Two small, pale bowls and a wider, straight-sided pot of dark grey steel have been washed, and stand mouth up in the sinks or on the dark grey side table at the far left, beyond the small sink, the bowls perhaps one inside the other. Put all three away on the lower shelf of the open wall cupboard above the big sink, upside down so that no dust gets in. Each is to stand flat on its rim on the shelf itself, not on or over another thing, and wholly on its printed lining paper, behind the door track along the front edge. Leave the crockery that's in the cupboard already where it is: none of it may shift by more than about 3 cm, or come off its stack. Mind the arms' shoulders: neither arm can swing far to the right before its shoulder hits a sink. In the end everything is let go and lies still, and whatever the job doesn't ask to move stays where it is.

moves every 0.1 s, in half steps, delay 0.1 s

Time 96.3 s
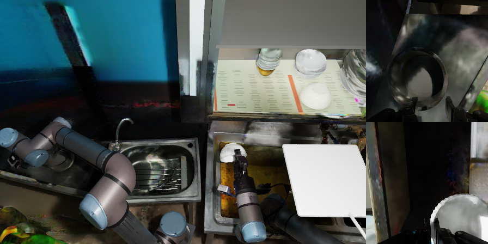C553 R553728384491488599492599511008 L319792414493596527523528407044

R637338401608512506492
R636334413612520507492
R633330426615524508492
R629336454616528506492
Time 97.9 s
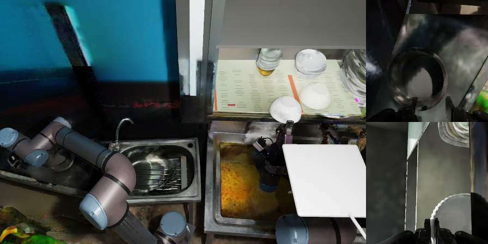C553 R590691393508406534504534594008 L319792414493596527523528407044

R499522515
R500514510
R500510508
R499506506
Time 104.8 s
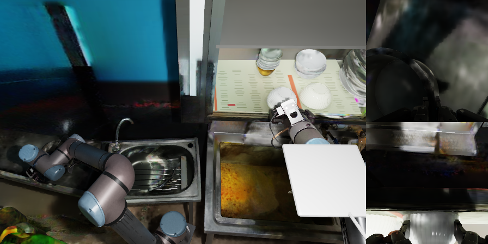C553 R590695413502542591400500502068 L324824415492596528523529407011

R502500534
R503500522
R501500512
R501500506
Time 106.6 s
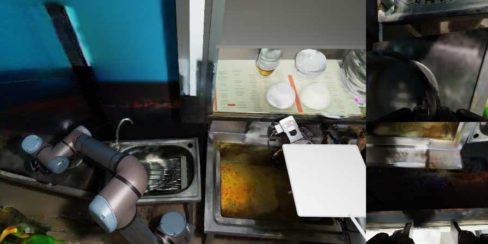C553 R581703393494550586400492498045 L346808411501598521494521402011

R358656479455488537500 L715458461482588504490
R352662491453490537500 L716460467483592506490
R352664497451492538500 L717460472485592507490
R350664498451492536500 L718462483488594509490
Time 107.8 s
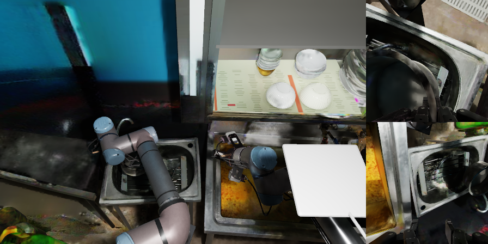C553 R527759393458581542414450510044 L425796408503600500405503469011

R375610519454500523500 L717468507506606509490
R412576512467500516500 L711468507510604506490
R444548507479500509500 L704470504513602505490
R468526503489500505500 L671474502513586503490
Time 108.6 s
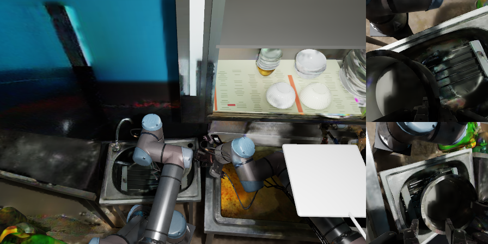C553 R511772395450583526419445520044 L466790410500600506408498539011

L514494499502508500490
L506496499
L504496499
hold
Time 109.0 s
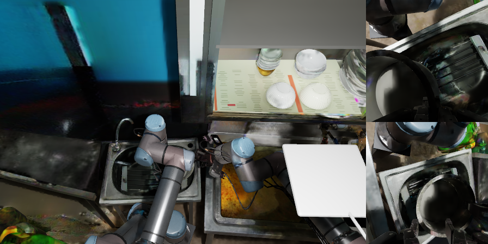C553 R511773395450582526419444520044 L468790410501600506409498542011

hold
hold
hold
hold
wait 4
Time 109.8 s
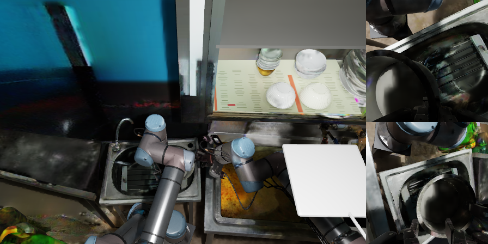C553 R511773395450583526419445520044 L468789409501600507409498542011

R496512501
R495526503
R487558507
R482590510498500500500
R476610512
R472620513499498502500
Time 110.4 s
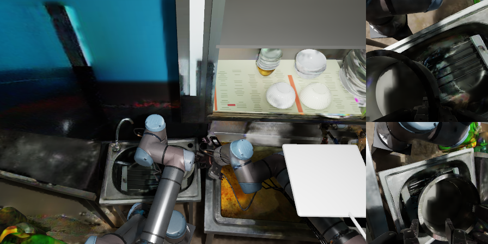C553 R510779396450582526419444520044 L468790410501600507409498542011

R468612513
R466600514
R464584514
R464574514
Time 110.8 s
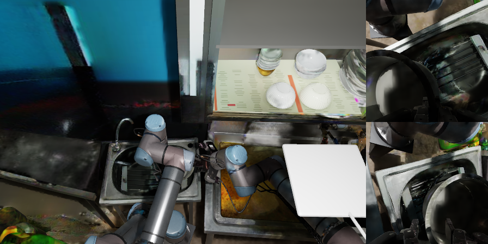C553 R506792398449582525420444520044 L468790410501600507409498542011

R470560513
R474550512
R481536508498500500460
R487526505498500500460
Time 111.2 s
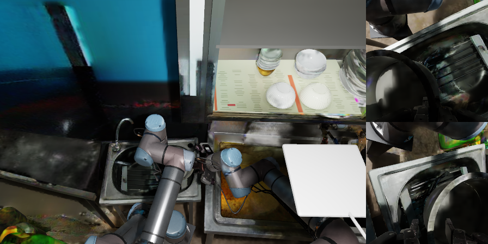C553 R503798399448582525420444519044 L468790410501600507409498542011

R493516504498500500460
R494510501
R496506501500500500465
R498504500500500500480
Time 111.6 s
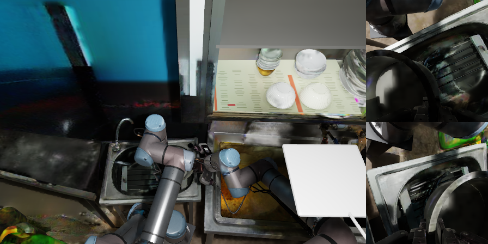C553 R502800400449582525420444520011 L468790410500600507409497542011

R498502500500500500488
R498502500500500500488
R498502500500500500488
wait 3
L502500500500500500533
L502500500500500500533
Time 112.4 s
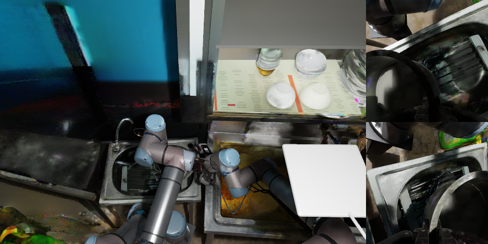C553 R502800400449582525420444520011 L468790410500600507409497542011

L502500500500500500533
L501500498500500500533
L500500498500500500530
L500500498500500500515
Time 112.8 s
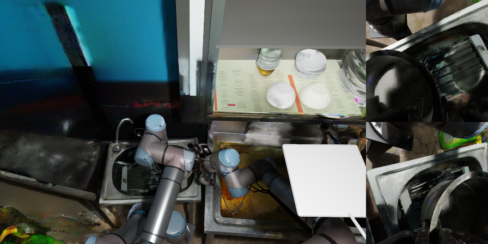C553 R502800400449582525420444520011 L468790410500600507409497542043

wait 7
L500492500
L500482500
L498452499
L497424497
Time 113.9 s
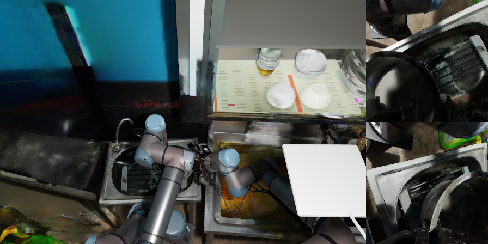C553 R502800400448582525420444520011 L468788409500600507409497542044

R503500497498494492490 L472402496
R509498494497490486490 L450386497
R522492481495474468490 L418394499
R534486470491460453490 L393404498
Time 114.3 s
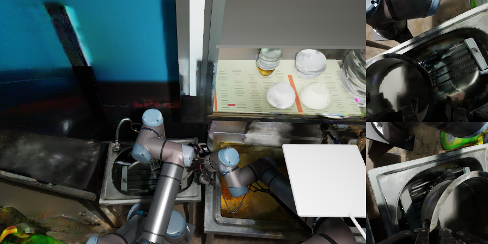C553 R502800399451584523417447518011 L464777409500600507409497542044

R552474451492442438490 L399428499
R565462436492428430490 L414448499
R578450427497416427490 L440468499
R582440421502408428490 L465480500
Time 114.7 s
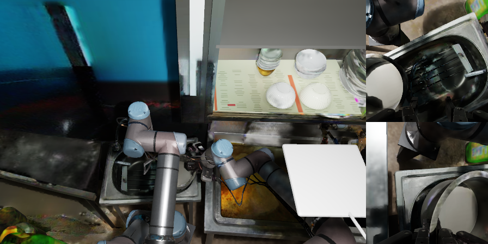C553 R508797394470595510405470497011 L453768409500600507409497542044

R584434429510404430490 L482490500
R584426436517400432490 L492494500
R581418451526400436490 L496496501
R577414462533398439490
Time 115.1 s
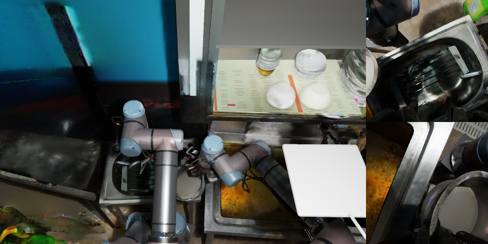C553 R518790385495600508409499458011 L451767409500600507409497542044

R572404475542400443490
R568396484547402444490
R568386491555406446490
R565374495562408449490
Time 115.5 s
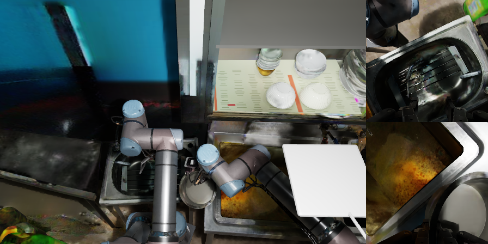C553 R526778383511596527437528428011 L451767409500600507409497542044

R564356493571414453490
R565340489578418457490
R565330481586428464490
R564324473592434471490
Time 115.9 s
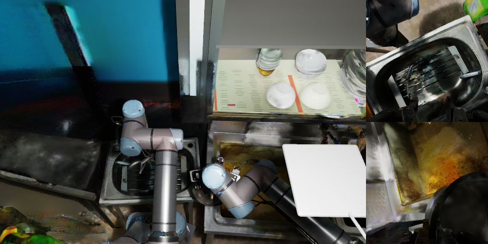C553 R533761382512580559473559424011 L451767409500600507409497542044

R560328466594444478490
R554332459593450485490
R548342452590458491490
R541348447589462496490
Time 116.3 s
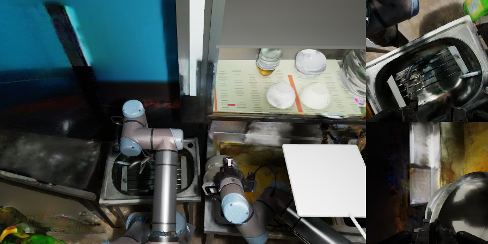C553 R539740379499551586495586449011 L451767409500600507409497542044

R538354442588468498490
R535358439586474501490
R534362435587480503490
R536364432587484504490
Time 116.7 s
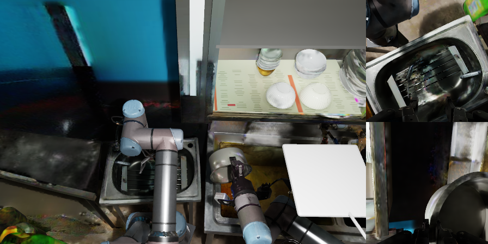C553 R543723373486517598500598483011 L451767409500600507409498542044

R539366429590490506490
R539368429592494507490
R541364429594502509490
R542362431597508512490
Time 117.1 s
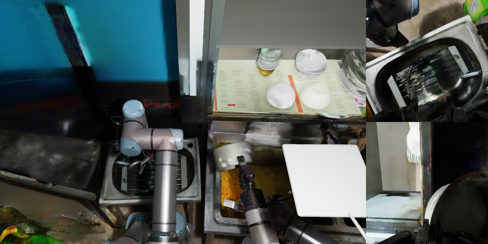C553 R547706365481480596497598520011 L451767409500600507409497542044

R540356442602514513490
R536352451606520516490
R527350473612526515490
R516350490616530514490
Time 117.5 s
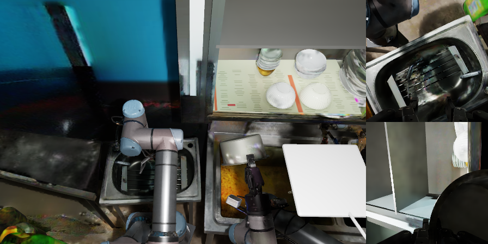C553 R551688358489441580494581559012 L451767409500600507409497542044

R507372523607530510490
R499394549598530506490
R497432587574524501490
R494462616551518500490
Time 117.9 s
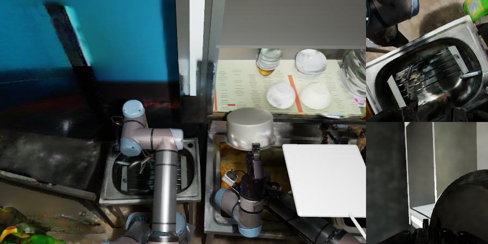C553 R552672362500412548500548588012 L451767409500600507409497542044

R496486641531510499490
R495502657516506498490
R496514653508502498490
R498524644
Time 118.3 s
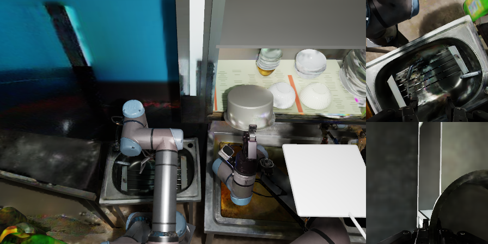C553 R551670381502407536504536593012 L451767409500600507409497542044

R499540611
R500552582
R500564551
R501570531
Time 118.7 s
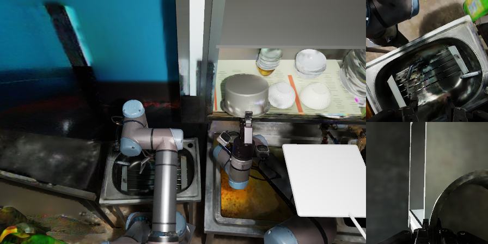C553 R551675391501406535504535593012 L451767409500600507409497542044

R500572518
R499574515
R500566510
R500560508
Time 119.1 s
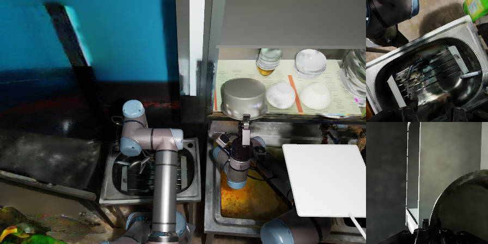C553 R551684393501406535504535594012 L451767409500600507409497542044

R500548508
R500536508
R499524506
R501516506
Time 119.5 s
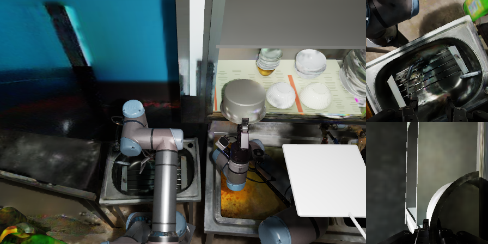C553 R551688393501406535504535594012 L451767409500600507409497542044

R501510504
R501506504
R501504504
R501504504
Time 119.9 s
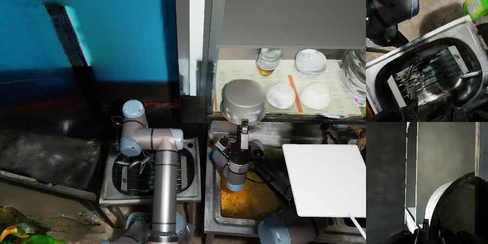C553 R551689394501406535504535594011 L451767409500600507409497542044

R501504504
hold
hold
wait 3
R500498500500500500514
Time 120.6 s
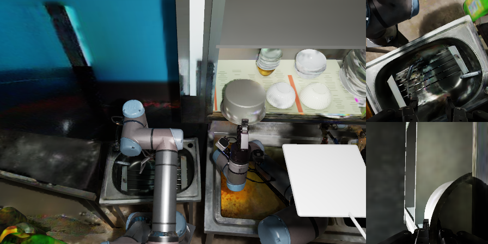C553 R551689394501406535504535593011 L451767409500600507409497542044

R500498500500500500514
R500498500500500500514
R500498498500500500514
R500498498500500500513
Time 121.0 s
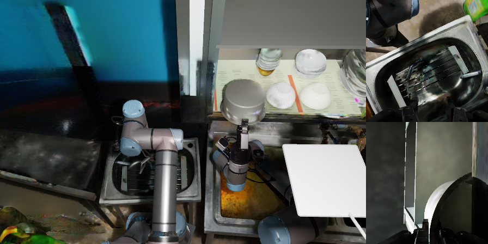C553 R551689394501407536504536593025 L451767409500600507409497542044

hold
hold
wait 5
R500504500
R500506500
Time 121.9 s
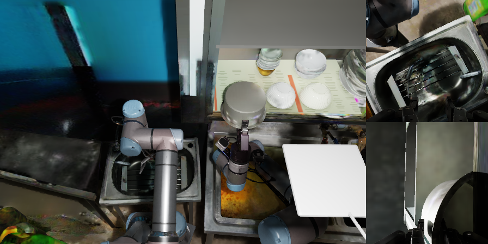C553 R551689394501407536504536593025 L451767409500600507409497542044

R499518496498500500500
R500528492496500501500
R499546486492500502500
R499558480490500500500
R500562471482500500500
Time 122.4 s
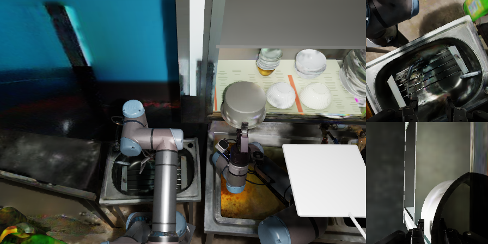C553 R551693393501407537504538593025 L451767409500600507409497542044

R498562464476500501500
R500550457460494505540
R502538454449488512540
R506522466436474525540
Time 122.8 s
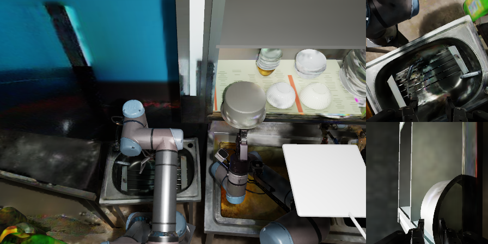C553 R551700388502413548502548587025 L451767409500600507409497542044

R509510475428462537540
R512502491423454551533
R513496501422450561519
R512490509424452569500
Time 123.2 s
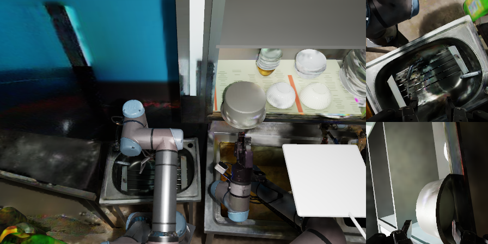C553 R552700386505432573479571568065 L451767409500600507409497542044

R513486513424454573500
R511484514427460576500
R509482512429464576500
R507484511432470577500
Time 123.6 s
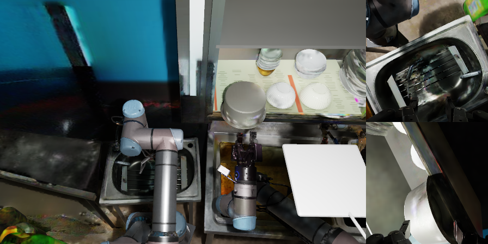C553 R553698388505460591446576537068 L451767409500600507409497542044

R506486507434476577500
R503488503436484578500
R501490498438488578500
R501492494439494576500
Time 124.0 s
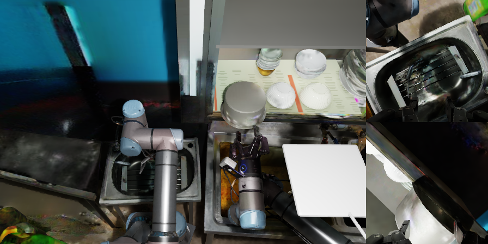C553 R553696389504488599421561510068 L451767409500600507409497542044

R497492488439500576500
R496494484439506576500
R493494479439510576500
R492496475441514573500
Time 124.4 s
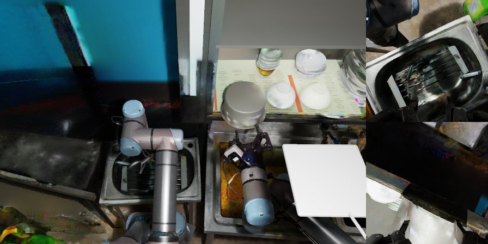C553 R552695388503514599406534498068 L451767409500600507409497542044

R491498471442516571500
R494500475453516556500
R497500478463514543500
R498500484476510528500
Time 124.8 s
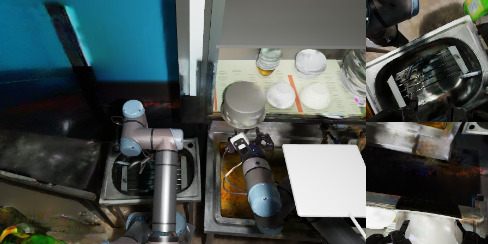C553 R551695385502537593400507499068 L451767409500600507409497542044

R500500490486506518500
R501500496492504510500
R500500498497502505500
R500500500
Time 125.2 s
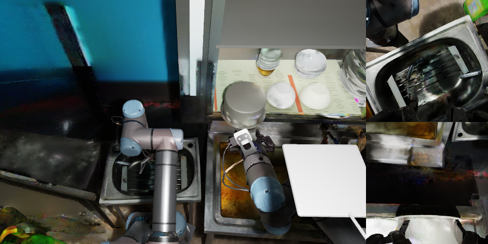C553 R551695383501542591400500501068 L451767409500600507409497542044

hold
hold
hold
R501502512
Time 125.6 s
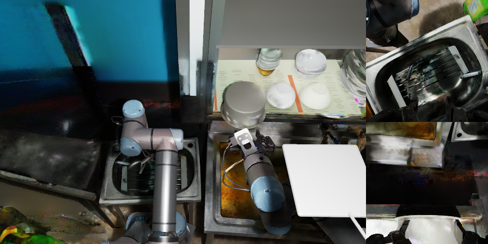C553 R551694383501542591400500502068 L451767409500600507409497542044

R501502520
R500502543
R500502564
R500500578
R500500588
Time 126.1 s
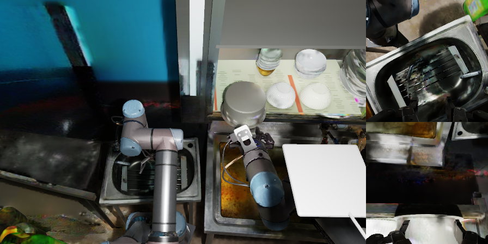C553 R551695389501542591400500502068 L451767409500600507409497542044

R500500588
R500502588
R499502586
R499502584
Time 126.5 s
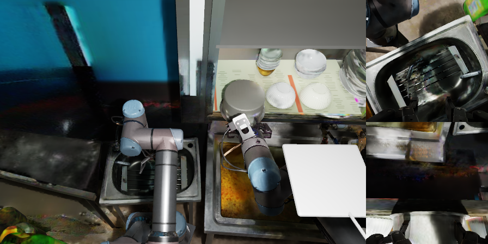C553 R551694399501542591400500502068 L451767409500600507409497542044

R499502584
R501502584
R500502582
R500502582
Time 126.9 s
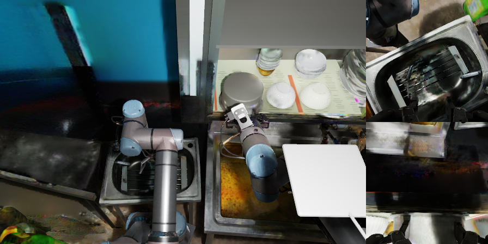C553 R551695409501542591400500502068 L451767409500600507409497542044

R501502574
R501502566
R500502545
R499500531
